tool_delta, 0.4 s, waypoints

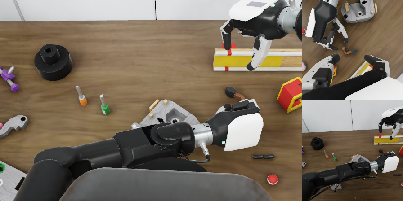R 147 685 531, -22 96 -17, -62 0 79, 55, tips -5 102 187, -5 176 181, -14 122 115, -33 124 111, -52 127 109. L 161 832 475, 21 51 84, 97 0 -25, 39, tips 9 112 182, 8 170 178, 17 123 114, 36 124 110, 55 127 108. Camera 864, -5 85 52, 100 6 0

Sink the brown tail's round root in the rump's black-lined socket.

R500500500500500500506t500501500i500500500 L502503525499501501497t500500500i500500500
